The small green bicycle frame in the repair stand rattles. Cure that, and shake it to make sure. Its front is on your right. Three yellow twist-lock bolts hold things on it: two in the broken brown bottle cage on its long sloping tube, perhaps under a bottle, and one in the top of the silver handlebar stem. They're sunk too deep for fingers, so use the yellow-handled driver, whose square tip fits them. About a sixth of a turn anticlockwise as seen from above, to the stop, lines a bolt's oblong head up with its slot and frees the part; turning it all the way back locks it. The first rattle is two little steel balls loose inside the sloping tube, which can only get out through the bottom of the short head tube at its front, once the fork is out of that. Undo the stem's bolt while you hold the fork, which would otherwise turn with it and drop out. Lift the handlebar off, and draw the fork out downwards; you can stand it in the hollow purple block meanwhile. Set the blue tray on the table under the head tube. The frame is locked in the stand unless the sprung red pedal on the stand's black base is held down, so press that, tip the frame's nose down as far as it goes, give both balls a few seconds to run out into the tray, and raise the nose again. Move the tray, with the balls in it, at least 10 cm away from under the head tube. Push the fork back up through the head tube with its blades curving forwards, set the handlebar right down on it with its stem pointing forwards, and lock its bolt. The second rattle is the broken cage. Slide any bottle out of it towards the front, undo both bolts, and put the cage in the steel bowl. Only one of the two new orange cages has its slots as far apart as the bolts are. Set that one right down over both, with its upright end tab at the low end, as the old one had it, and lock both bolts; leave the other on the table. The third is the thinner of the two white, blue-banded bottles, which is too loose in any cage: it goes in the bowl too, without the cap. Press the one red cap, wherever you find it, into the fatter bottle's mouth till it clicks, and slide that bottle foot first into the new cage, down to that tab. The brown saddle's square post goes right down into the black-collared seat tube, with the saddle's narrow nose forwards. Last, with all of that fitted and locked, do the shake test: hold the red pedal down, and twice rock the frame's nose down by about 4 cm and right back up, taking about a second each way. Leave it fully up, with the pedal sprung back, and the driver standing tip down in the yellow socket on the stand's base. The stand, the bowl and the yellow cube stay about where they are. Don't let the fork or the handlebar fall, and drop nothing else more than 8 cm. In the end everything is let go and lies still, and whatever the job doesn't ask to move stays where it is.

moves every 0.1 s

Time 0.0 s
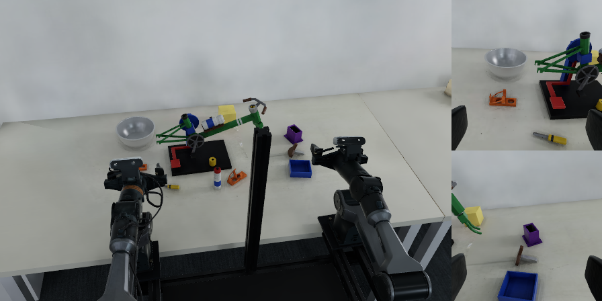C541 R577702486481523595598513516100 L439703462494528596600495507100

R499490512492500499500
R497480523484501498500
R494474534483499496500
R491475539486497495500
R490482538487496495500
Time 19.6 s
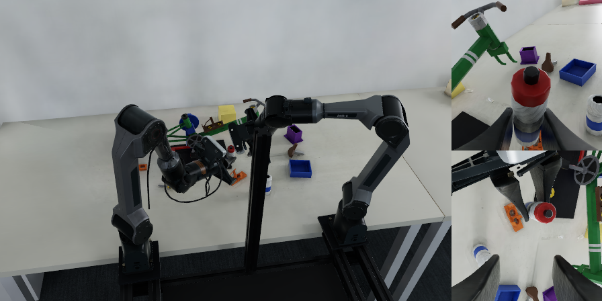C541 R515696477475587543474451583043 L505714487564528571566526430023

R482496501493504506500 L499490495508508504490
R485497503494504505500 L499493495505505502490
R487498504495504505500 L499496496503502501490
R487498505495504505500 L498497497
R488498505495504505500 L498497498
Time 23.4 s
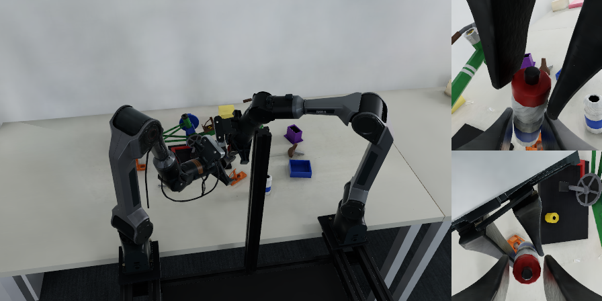C541 R503702481468589533487462592024 L505712486568525569562532428023

R500499501500500500473
R500499500500500500480
R500499500500500500480
R500499501500500500480
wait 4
R500497499 L500502501
R500495497 L500504502
R500493496 L500507503
R500492495 L500510503
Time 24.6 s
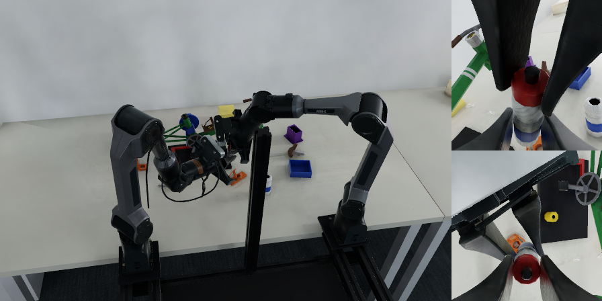C541 R504702481469589533488462592021 L505711486569523569562532428023

R499491494 L499512504
R499489494 L498515504497499502490
R499488493 L497518505496499503490
R498487492 L496521506496499504490
R497488493 L495521505495498505490
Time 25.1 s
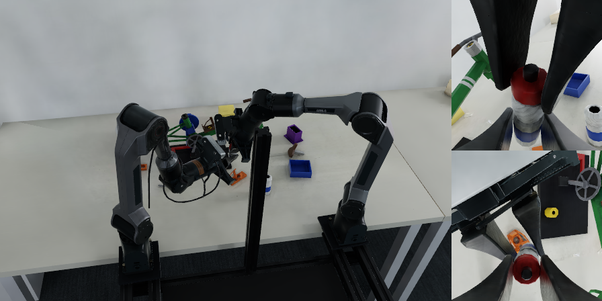C541 R504700481471590533488462592021 L506711486570519569561533428023

R496489493500498503490 L493521505494498505490
R497491494 L495517503495498504490
R499495494 L498510501497499502490
R498497494 L500507500
R499497495 L500506500
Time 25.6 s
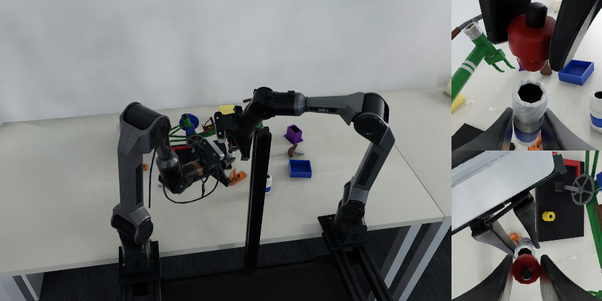C541 R504698480469589533488462592021 L505715488568524569562532428023

R499498496 L500505500
R499499497 L500504500
R499499498
hold
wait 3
R514504505497502500490
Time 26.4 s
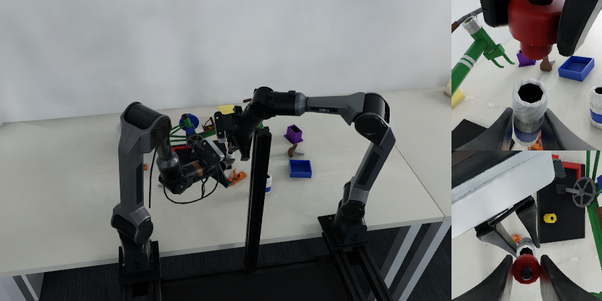C541 R504697479468589532488462592021 L504716488567525569562532428023

R528507510493504501490
R534510512492505502490
R534517511491505502490
R533523509490505502490
R529523507490505501490
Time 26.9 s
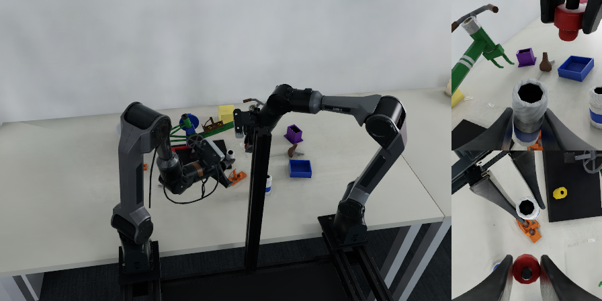C541 R517702483469592523495474596021 L504716488567525569562532428023

R527527505489506501490
R527530504489506501490
R524530503489506501490
R521530502490506501490
R518528501491506500490
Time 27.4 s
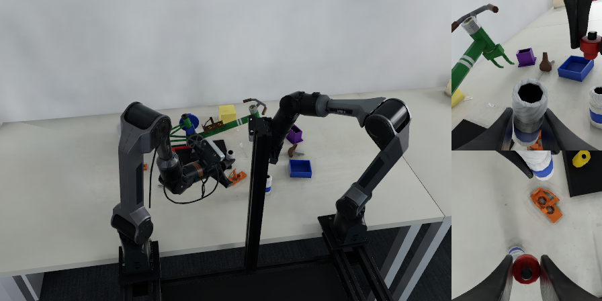C541 R528713483469594511503489599021 L504716488567525569562532428023

R516526501491505500490
R513524501492505499490
R509518501494503499490
R506517501496503499490
R505517501497502499490
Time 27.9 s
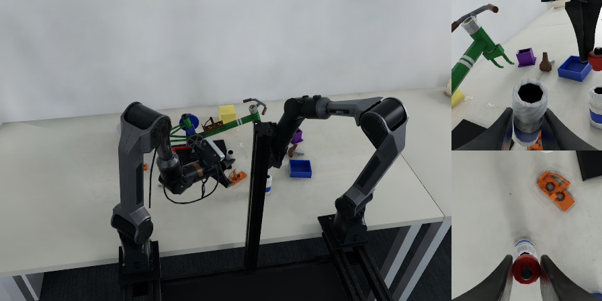C541 R531719483470595505508498600021 L504716488567525569562532428023

R505517501
R505516501
R504515501
R504515501498502500490
R504515501498502499490
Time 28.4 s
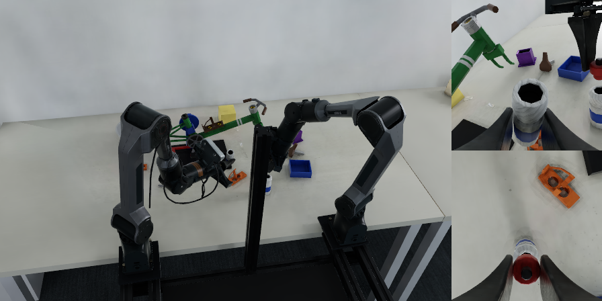C541 R532723483469595504509499600021 L504716488567525569562532428023

R504512501
R503509501
R503507500
R503507500
R503507500
R503506500
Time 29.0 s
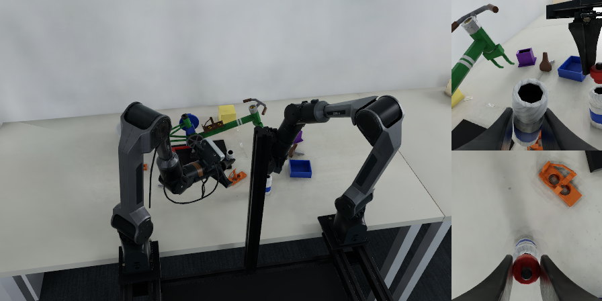C541 R532725483470595503509500600021 L504716488567525569562532428023

R503505500
R502503501
R501502501
hold
hold
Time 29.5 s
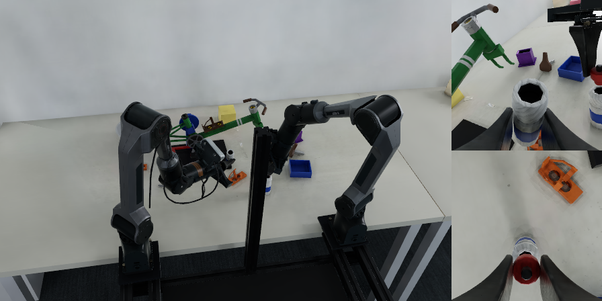C541 R533726483470595503510500600021 L504716488567525569562532428023

hold
R500504499498500499490
R501508499497500498490
R500509500497500498490
R500507500
R499505501498500499490
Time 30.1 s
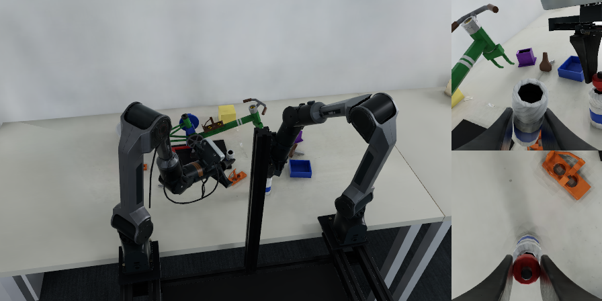C541 R533729483473596499510503599021 L504716488567525569562532428023

R499504501
R500506499
R501507498501500501490
R503508497502500502490
R504510495
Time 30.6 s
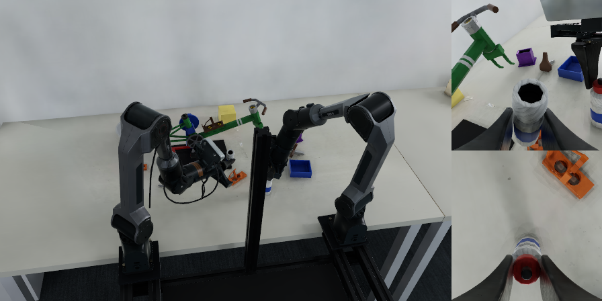C541 R533732483471596500511503599021 L504716488567525569562532428023

R504507495501500501490
R505508494501499501490
R507511493
R507512492500499500490
R507512492
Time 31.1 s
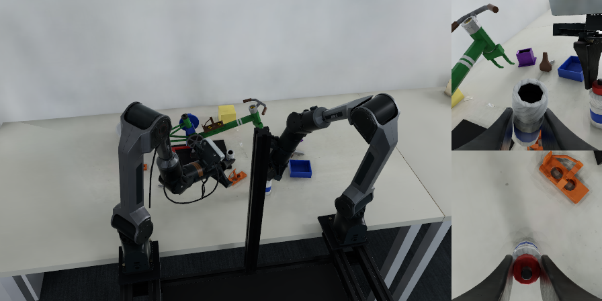C541 R533732483467594504511499599021 L504716488567525569562532428023

R507511493
R507511493498499497490
R507512492497499496490
R507512493497499496490
R508512492497499496490
R507511492497499496490
R507511493497499496490
R507512492497499496490
R507511492497499497490
R507511492497499497490
R508512492497499496490
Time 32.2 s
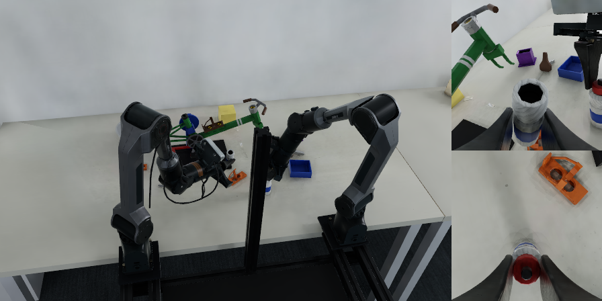C541 R533732483466594505511499599021 L504716488567525569562532428023

R508512492497499496490
R506509494497499496490 L502490512503499501490
R504507495497499496490 L504480524506498501490
R503505496497499496490 L505474532509497502490
R503505496497499496490 L502478524508498502490
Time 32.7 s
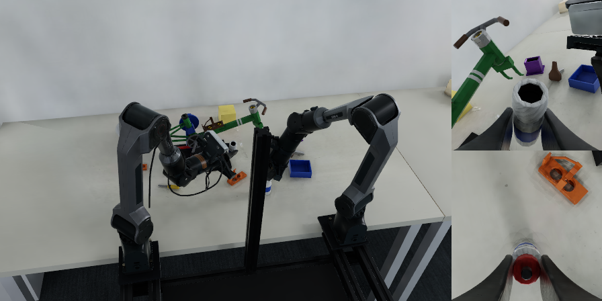C541 R533732483466594504512500599021 L507711494566522572563535431023

R502503497498499497490 L498479525507497504490
R501501498498498497490 L494477529506496505490
R500500500498498497490 L493474535507495507490
R500500500499498497490 L495480525506496506490
L491482525505496507490
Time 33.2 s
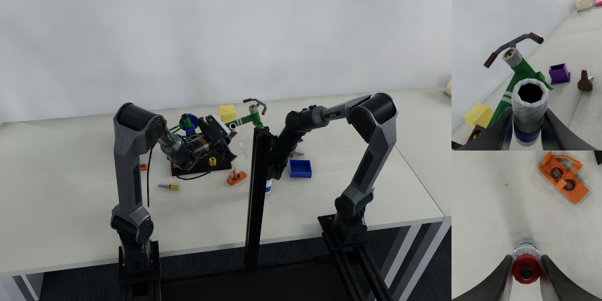C541 R533732484468595503511501599021 L506704506561520577565544438023

L485482528504494509490
L481479535503493510490
L485483525503495508490
R500500499500499499520 L481486524501494509490
R500500499500500499520 L477487525501493511490
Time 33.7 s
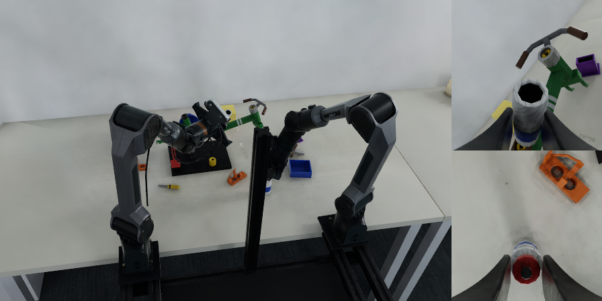C541 R533732484469595503510501599032 L500698518551525582564552444023

R500500500500500500515 L472485530500492513490
L478488522500494509490
R501493500 L474490520499494509490
R503487500 L469491521498493511490
R505483500 L463490524497492513490
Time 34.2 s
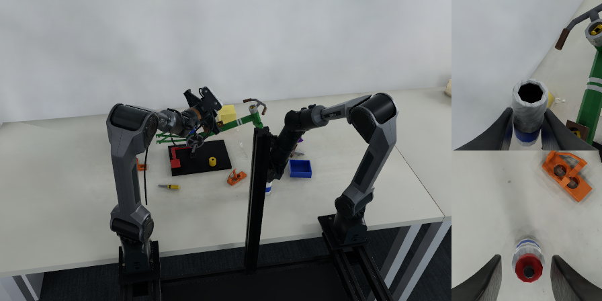C541 R533730483470595502510501600040 L489696529539534586562559448023

R506480502 L460491523495492514490
R507480502 L458493520494492514490
R506480501 L459495518494492514490
R504486501 L458498515492492514490
R503491501 L456501513491492514490
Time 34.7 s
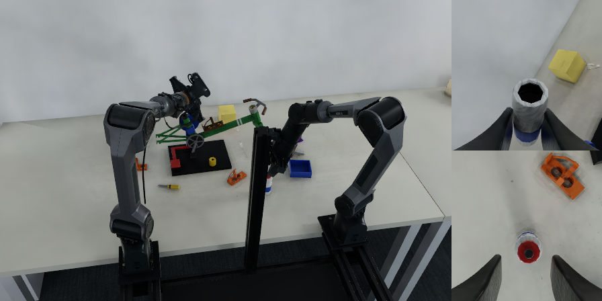C541 R535724483470595501509502600040 L473693537522547586557565450023

R502495502 L458504511490492512490
R501496502 L456507509489493511490
R500496502 L455508507488493512490
R500496502 L458508505488494511490
R500497502 L458509503487493510490
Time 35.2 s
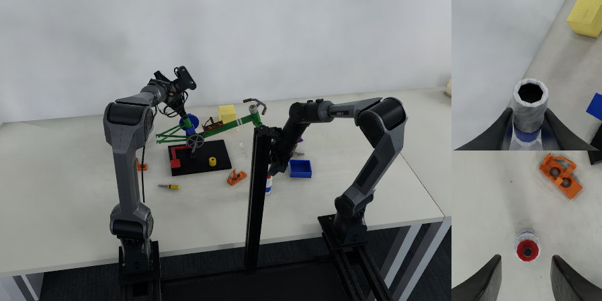C541 R535724483469595502510501600040 L457696541506562579554564446023

R500498501 L456510502486494510490
L458510501487495510490
L458512499485495509490
L457515498484494508490
L461514498485495507490
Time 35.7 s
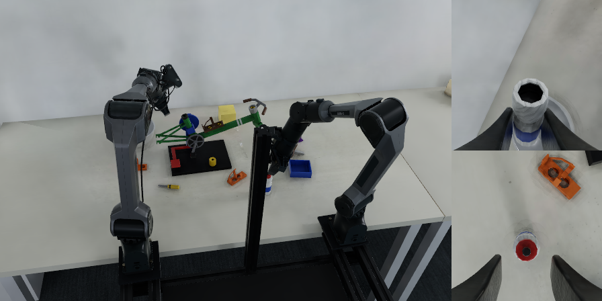C541 R535723483469595503510501599040 L440701542492576565552559438023

L462517498484495506490
L461520498483496506490
L465519497485496505490
L468525499485497504490
L470529501484497504490
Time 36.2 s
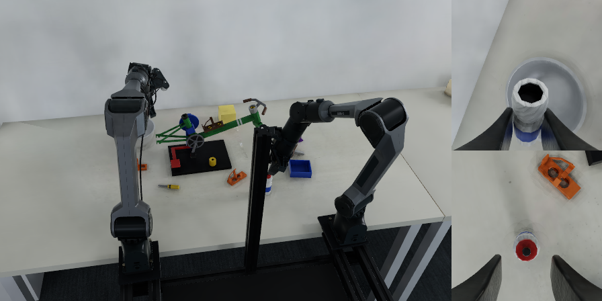C541 R535723483469595503510501599040 L427709544484586548553548430023

L470532503484498504490
L475536504486498503490
L480538505488499502490
L484537506490500502490
L488536504492501502490
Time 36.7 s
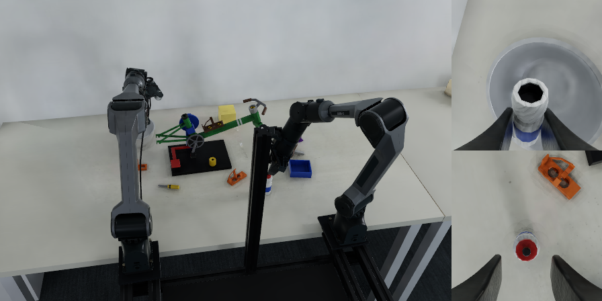C541 R535723483469595503510501599040 L420726547482593532555537425023

L491533502494501501490
L493529501496501501490
L493518502
L494513502
L494511502
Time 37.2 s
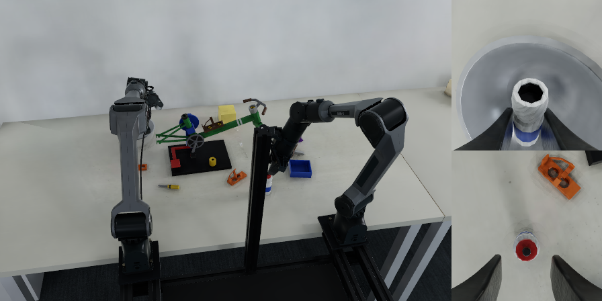C541 R535723483469595503510501599040 L419736548482594528555533423023

L494511500
L494513498
L494513496
L494511496
L495511496
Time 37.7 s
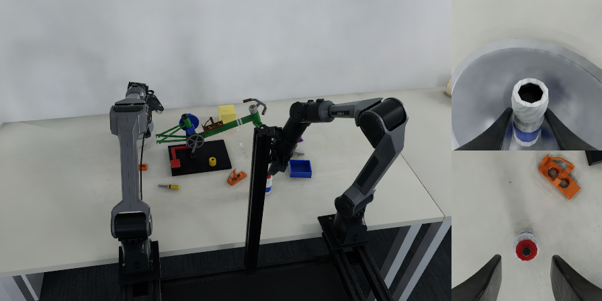C541 R535723483469595503510501599040 L419741548482594529554534423023

L495510497
L495509497
L495506497
L495504496
L495502496
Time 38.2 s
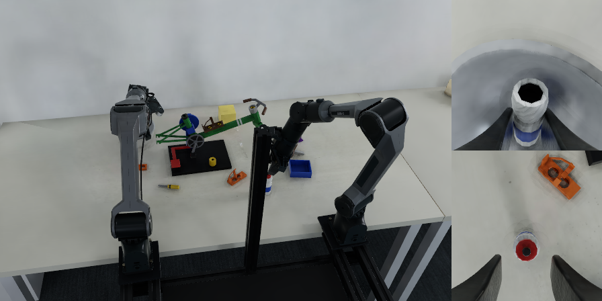C541 R535723483469595503510501599040 L419743548482594529554534423023

L495502496
L495501497
L495501497
L496500497
L497500498
hold
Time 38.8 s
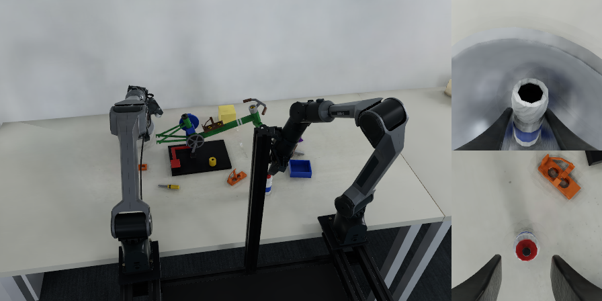C541 R535723483469595503510501599040 L418744547481594528553533422023

hold
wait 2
L500499500501500500517
L500499500501500500517
L500499500500500500513
hold
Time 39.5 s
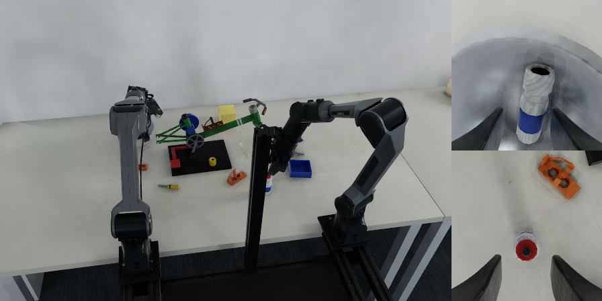C541 R535723483469595503510501599040 L418744547481594528553534422038

hold
hold
L500482500
L500465500
L502453495
L504449491499501501500
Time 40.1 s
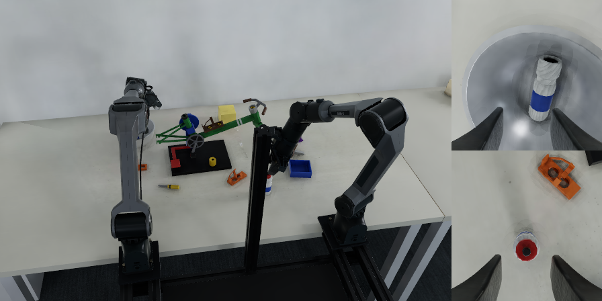C541 R535723483469595503510501599040 L417733547480594528554535423038

L509460479498502501500
L514471470496504501500
L517480463495505502500
L515491472495504502500
L517493472496505502500
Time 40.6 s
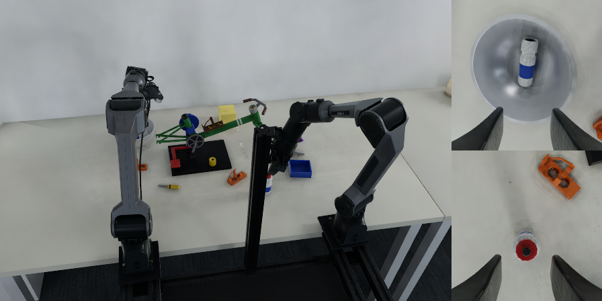C541 R535723483469595503510501599040 L421720537479594527551534421038

L520492469496506502500
L524490465496507502500
L519492476497506502500
L520494475498506502500
L522496470497507502500
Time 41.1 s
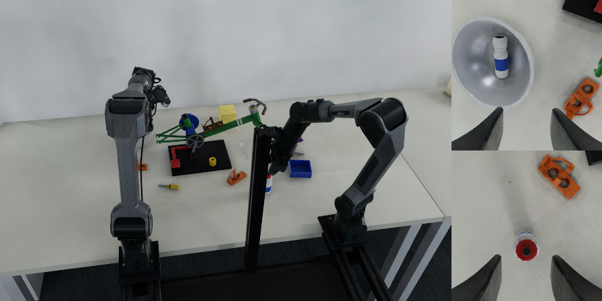C541 R535723483469595503510501599040 L429715525478594525544532416038

L526496465497508502500
L520497476498507501500
L520499476498507501500
L522502472497509502500
L527503466497511503500
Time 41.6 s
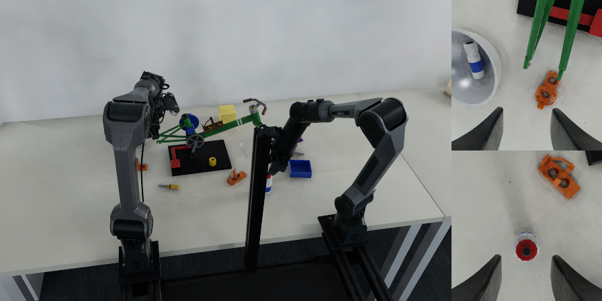C541 R535723483469595503510501599040 L437713512479595524534530411038

L521503475498509502500
L520506475497509502495
L522510473496510503495
L526514467495512503500
L520511476496510502500
